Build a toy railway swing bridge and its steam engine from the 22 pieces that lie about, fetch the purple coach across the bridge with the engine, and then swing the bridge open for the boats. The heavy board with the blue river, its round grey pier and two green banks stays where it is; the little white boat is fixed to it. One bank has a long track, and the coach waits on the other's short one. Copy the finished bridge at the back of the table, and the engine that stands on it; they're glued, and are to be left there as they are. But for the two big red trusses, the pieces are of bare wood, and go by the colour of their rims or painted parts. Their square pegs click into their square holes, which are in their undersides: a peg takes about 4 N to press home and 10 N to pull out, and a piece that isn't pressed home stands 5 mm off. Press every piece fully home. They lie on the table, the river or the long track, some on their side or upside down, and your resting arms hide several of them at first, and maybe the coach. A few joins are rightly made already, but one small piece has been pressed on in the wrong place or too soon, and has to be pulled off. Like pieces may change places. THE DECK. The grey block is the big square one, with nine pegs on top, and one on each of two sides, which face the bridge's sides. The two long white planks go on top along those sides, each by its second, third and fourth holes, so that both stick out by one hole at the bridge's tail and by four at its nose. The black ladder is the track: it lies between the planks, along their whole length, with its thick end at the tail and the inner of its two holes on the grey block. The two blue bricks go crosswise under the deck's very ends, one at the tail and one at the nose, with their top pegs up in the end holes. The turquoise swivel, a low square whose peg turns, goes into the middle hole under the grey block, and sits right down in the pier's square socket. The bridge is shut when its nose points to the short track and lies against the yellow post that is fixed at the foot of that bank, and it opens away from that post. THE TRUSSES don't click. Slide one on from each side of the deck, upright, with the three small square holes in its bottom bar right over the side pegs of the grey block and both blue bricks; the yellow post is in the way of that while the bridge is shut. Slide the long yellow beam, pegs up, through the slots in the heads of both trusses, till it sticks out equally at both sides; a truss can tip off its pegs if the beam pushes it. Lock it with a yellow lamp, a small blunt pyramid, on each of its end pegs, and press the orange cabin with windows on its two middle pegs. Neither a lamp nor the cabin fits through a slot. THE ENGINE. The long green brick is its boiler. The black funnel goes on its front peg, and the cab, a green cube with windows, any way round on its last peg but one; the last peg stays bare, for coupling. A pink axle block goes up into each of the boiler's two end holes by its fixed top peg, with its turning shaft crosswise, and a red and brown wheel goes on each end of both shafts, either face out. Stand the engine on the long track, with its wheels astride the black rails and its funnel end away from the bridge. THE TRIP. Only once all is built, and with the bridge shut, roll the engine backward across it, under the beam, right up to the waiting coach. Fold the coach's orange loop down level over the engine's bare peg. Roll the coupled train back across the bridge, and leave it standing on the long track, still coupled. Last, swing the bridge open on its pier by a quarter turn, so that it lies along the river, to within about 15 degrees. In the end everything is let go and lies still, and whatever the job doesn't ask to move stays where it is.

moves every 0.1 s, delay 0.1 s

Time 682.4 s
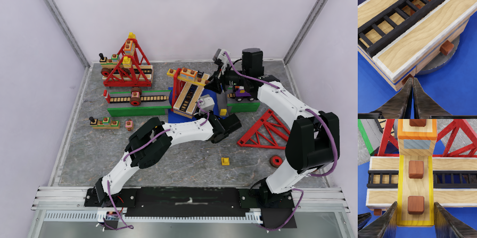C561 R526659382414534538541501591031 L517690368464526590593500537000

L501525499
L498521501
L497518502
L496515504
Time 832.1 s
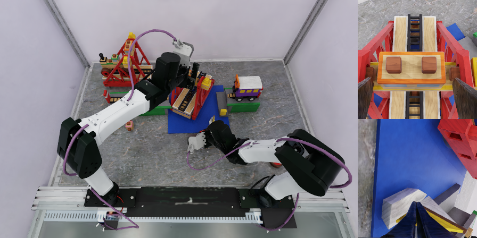C561 R531702356458559569487421559000 L508647388544534583588501453071

R489489530509501504500 L498496499
R491493523507501503500 L498498499
R493495520506501502500
R493496517505500502500 L499502500
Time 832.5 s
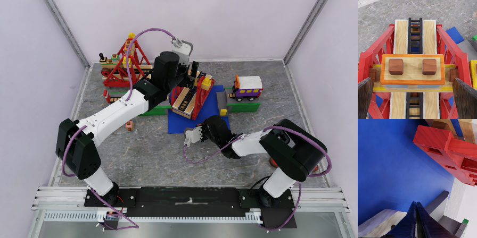C561 R528702364458554573489417555000 L508645387544533583588500453071

R495496515504500502500 L499503500
R495495515504501502500 L499503500
R495495514504501501500 L500503500
R495497514504501501500 L500503500
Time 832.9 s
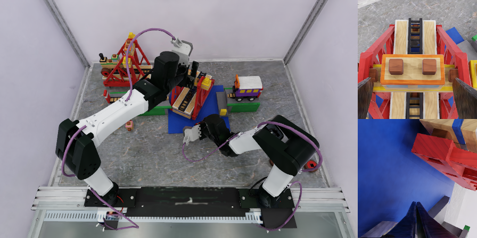C561 R527704366458554573490417555000 L508644387544533583588500453071

R496496512504500501500 L500503500
R498494510504501501500 L499503500
R499492508504501501500 L500503500
R498491507504501501500 L500503500
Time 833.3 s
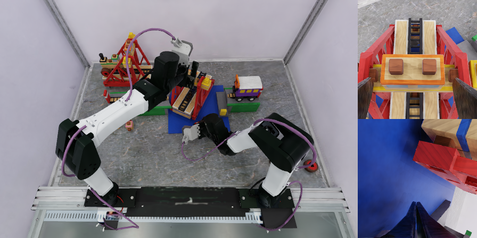C561 R527705368458554573489417555000 L508644387544533583588500453071

R498491507504501501500 L499503500
R499492507504501501500 L500503500
R499493506503500501500 L500503500
R500496504 L500503500
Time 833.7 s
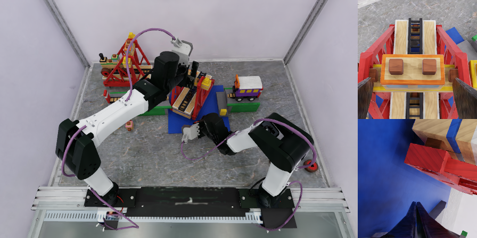C561 R526704369457552574490416553000 L508644387544533583588500453071

R501498502 L500503500
L500503500
L500502500
L500502500
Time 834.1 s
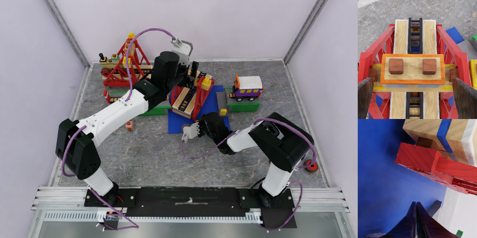C561 R526703370457551575491415552000 L508645387544533583588500453071

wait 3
R498500501 L502506504
R496500501 L504511508
R495500502 L505514510
R495502501 L507516512
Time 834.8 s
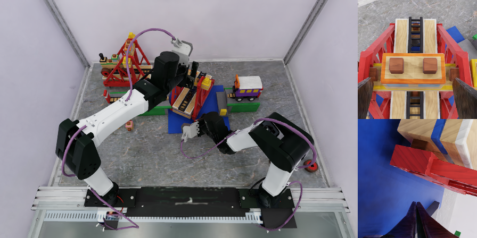C561 R525702371457550575491415551000 L508645388544534583588500453071

R497505499 L508514511
R498506498 L507509509
R497506498 L507505509
R495506499 L507505510
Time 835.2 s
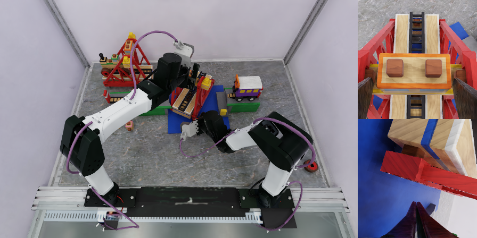C561 R524701372457549576492414551000 L509650389543536583589501454071

R493506500498501499500 L507507511
R494506498 L507507510
R496507496 L506504507
R499507495 L506500505
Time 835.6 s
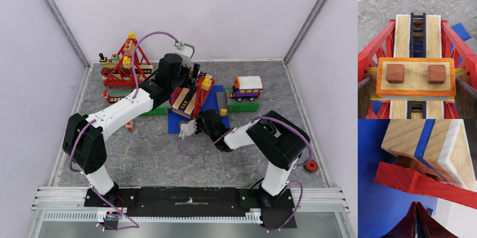C561 R522701373456548576492414550000 L509651391543536583589501454071

R500507496 L506500504
R501507496 L506500504
R500507496 L506500504
R500506496 L505501504
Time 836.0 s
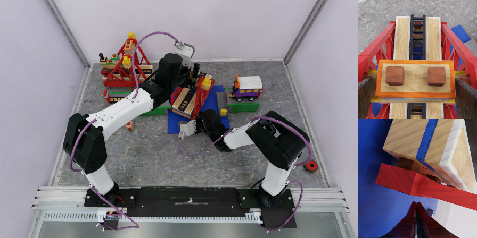C561 R522701373457549576491414550000 L509651392543535583589501454071

R500504497 L504500502
R501502499 L502499501
L501498500
hold
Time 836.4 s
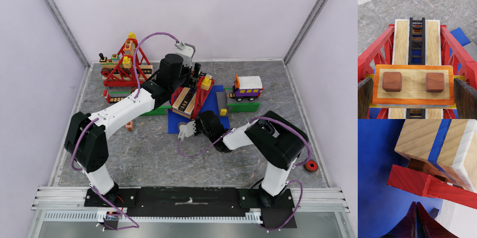C561 R522703372458551575491415552000 L510652393543534584589500454071

hold
hold
L500500499499500500489
L500500499499500500489
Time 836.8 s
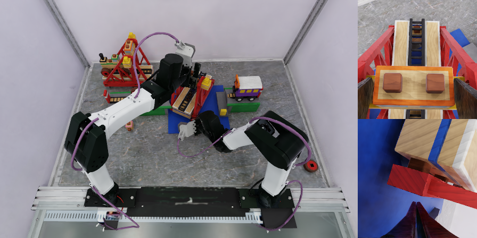C561 R522703372458551575491415552000 L510652393543533584589500454070

L500500499499500500492
hold
hold
hold
hold
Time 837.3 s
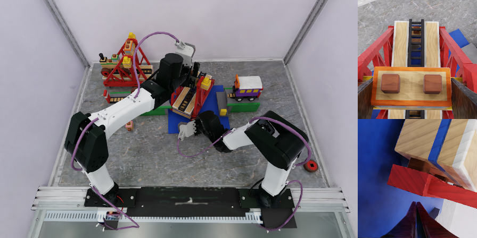C561 R522703372458551575491415552000 L510651393543533584589500454063

hold
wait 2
R497499501
R495500502
R494500503
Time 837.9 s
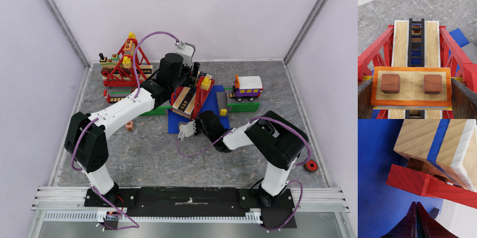C561 R522703372458550575491415552000 L510651393543534584589500454063

R494502502
R494502501
R494502500
R490498500501498501500
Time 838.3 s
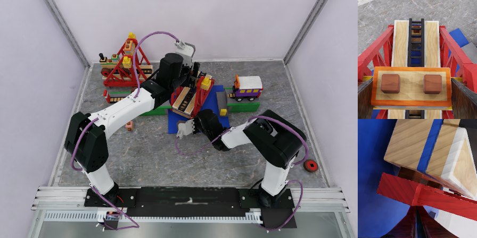C561 R521702373458550576492415551000 L510651393543534584589500454063

R485494501502496503500
R487494500501496503500
R488494500501497503500
R490495499501497502500
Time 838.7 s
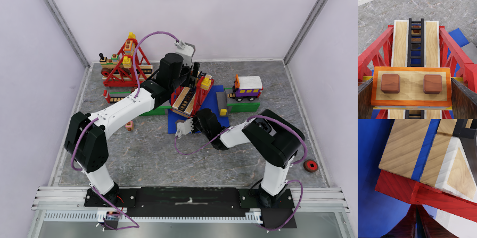C561 R520702374457549576492414551000 L510651393543534584589500454063

R490495499501497502500
R490495499501497502500
R490495499501497502500
R491495499501497502500
R491495499501497502500
R491495499501497503500
R492495500501498503500
R492495500501498503500
R500499498500499501500
R507502496500500500500
R511503495499500499500
R514505494
R517505492
R519505491
R522504491
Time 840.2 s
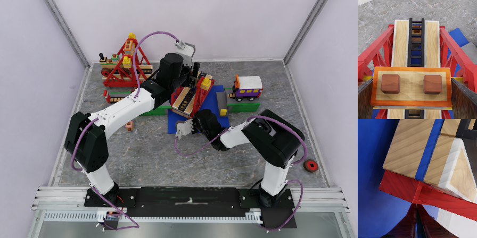C561 R519703373456550575492415552000 L510651392544534583589500454063

R524501492500503498500
R526498494501504498500
R527498495501504498500
R525499496501504497500
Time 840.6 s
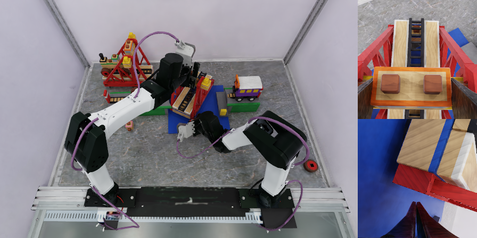C561 R520703371454550574491415552000 L510651392544534583589500454063

R523501497500504497500
R520501497500503497500
R520502497500503497500
R520502497500503497500
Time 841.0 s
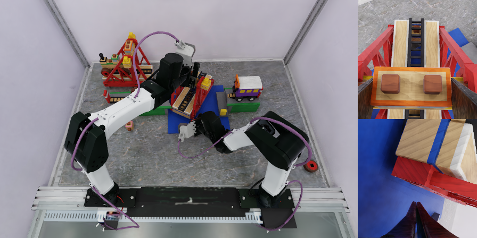C561 R521703371454549574492415552000 L510651392544534583589500454063

R520502498500504497500
R517501498500503497500
R510500500501502498500
R506501499
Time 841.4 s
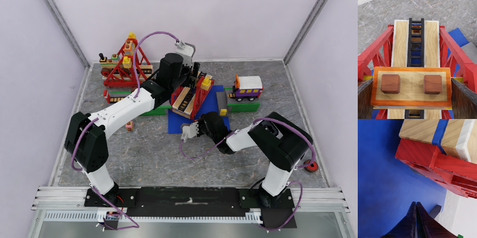C561 R525703370456550574492415552000 L510651392544534583589500454063

R503502499
R502501500
hold
hold
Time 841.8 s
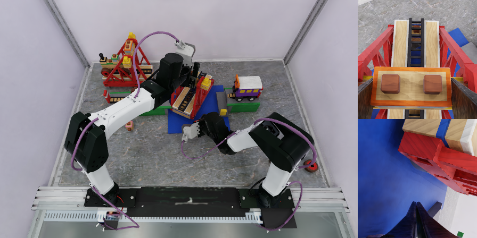C561 R526703370456550575491415552000 L510651392544534583589500454063

hold
hold
hold
hold
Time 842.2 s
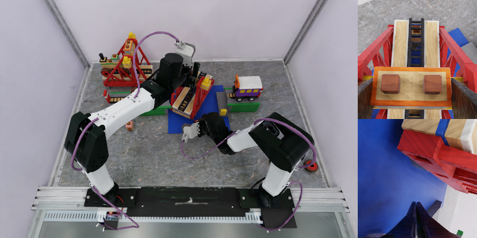C561 R526703370457550575491415552000 L510651392544534583589500454063

L500500500500503501500
L501500500500506500500
L501500499500509501500
L501500499500512500500
L502500498501515501500
L503500496501518501500
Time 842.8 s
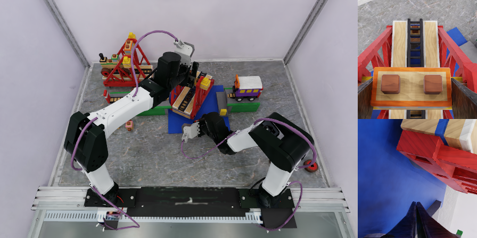C561 R526703370457550575491415552000 L510651393547534581587499450063

L505500494501520501500
L506500493501522501500
L507500492501522501500
L508500492502523501500
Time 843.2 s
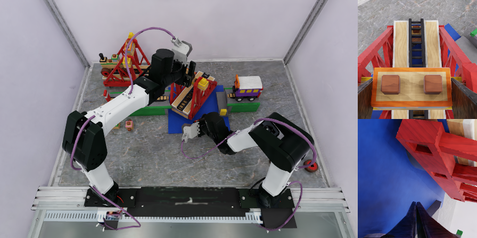C561 R526703370457550575491415552000 L509651394557534575580499439063

L508500492502522501500
L508500493502521501500
L507500494501520501500
L506500495501519501500
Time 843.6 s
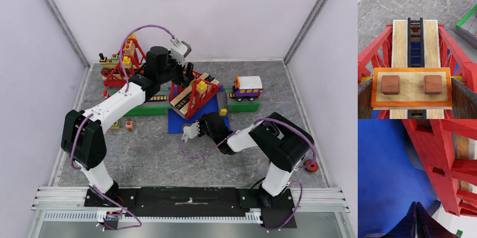C561 R526703370457550575491415552000 L510651393569533564568499427063

L505500495501518502500
L504500495501516501500
L504500495501513501500
L503500496501509501500
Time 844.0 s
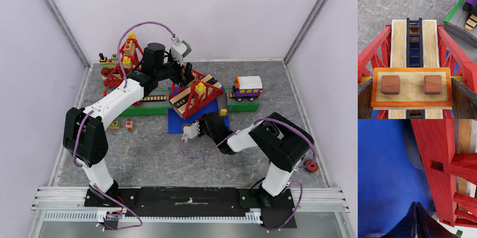C561 R526703370457550575491415552000 L511651392577534555558499419063

L502500497501506501500
L501500498501505501500
L501500499501504501500
L500500500501503500500
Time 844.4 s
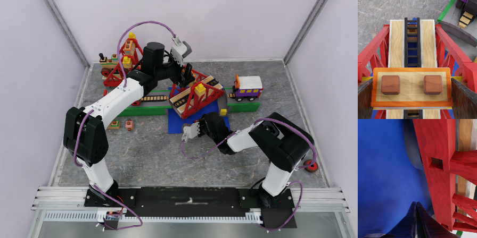C561 R526703370457550575491415552000 L512651391579534551554499416063

hold
hold
hold
hold
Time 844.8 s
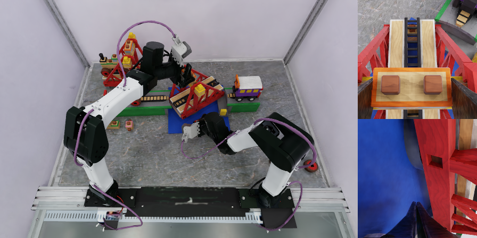C561 R526703370457550575491415552000 L512651391580534549552499415063

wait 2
L500500501501502500500
L500500500501505500500
L501500500501509501500
L501500500501512501500
L501500498500514501500
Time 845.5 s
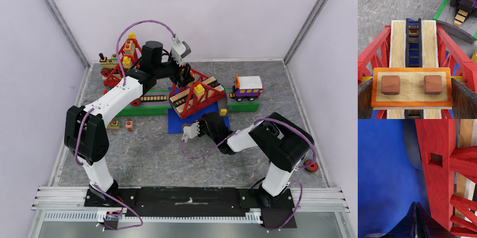C561 R526703370457550575491415552000 L512651392583533545548500412063

L502500496500516501500
L503500494501517501500
L504500493501518501500
L503500492501518501500
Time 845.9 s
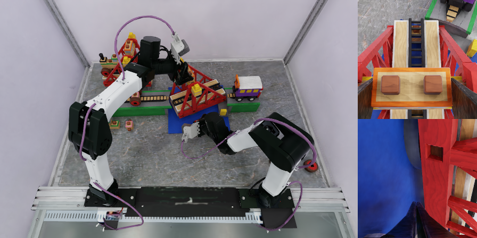C561 R526703370457550575491415552000 L512651393588534534537500407063

L503500492501519501500
L502500492501519501500
L502500491501519501500
L502500490501518500500
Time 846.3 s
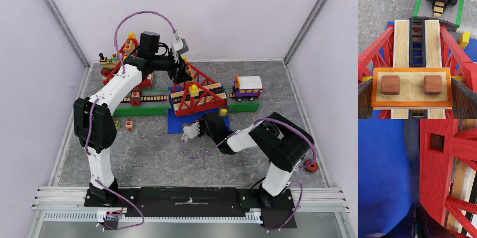C561 R526703370457550575491415552000 L512651393592534520522500402063

L502500490500518500500
L502500490500516500500
L501500490500515500500
L500500489500511500500
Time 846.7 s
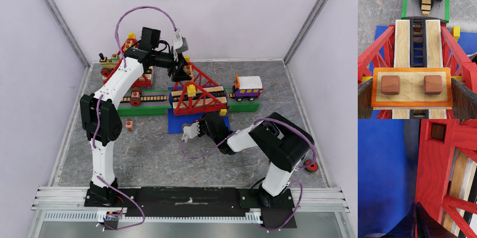C561 R526703370457550575491415552000 L513651393594534507508500400063

L500500489500508500500
L500500491500505500500
L501500493500503500500
L501500495
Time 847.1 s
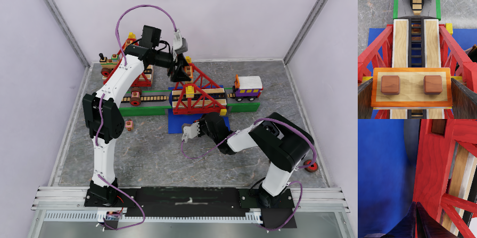C561 R526703370457550575491415552000 L513651391594534502502501400063

L501500495
L501500496
L500500496
L500500497
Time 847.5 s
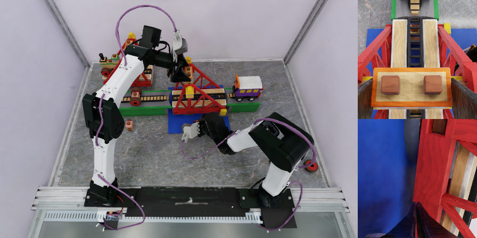C561 R526703370457550575491415552000 L513651391594534500500501400063

L500500498
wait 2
L500500500
hold
L500500500500500500509
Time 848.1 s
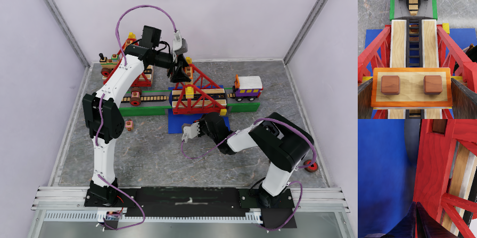C561 R526703370457550575491415552000 L513651390594534500500501400063

L500500501500500500509
L500500501500499500507
hold
hold
